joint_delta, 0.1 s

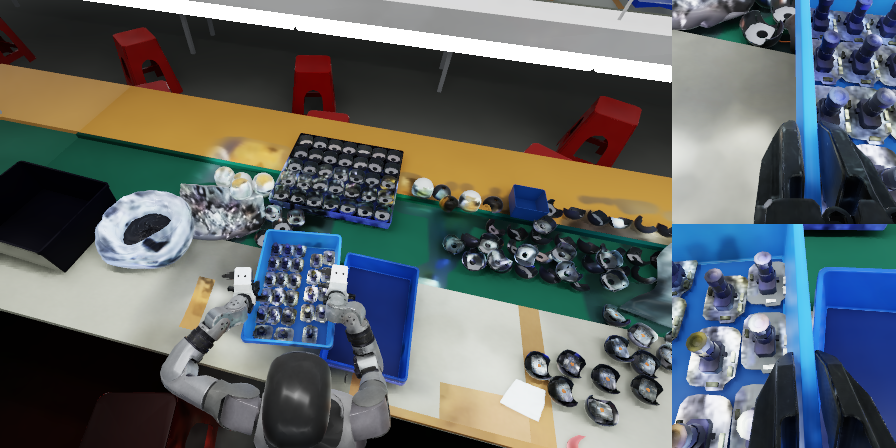R joints -54 -8 8 -4 75 61 -74, 397 -54 173, 83 1 -56, -3 -100 -7, 11. L joints -45 75 -29 -14 -105 33 41, 370 195 174, 83 -7 -56, -3 -100 8, 11. Camera -130 -46 1120, 62 0 -79, 5 -100 3

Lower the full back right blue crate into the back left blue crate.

R527475480471524521492489 L505442524480514536553489
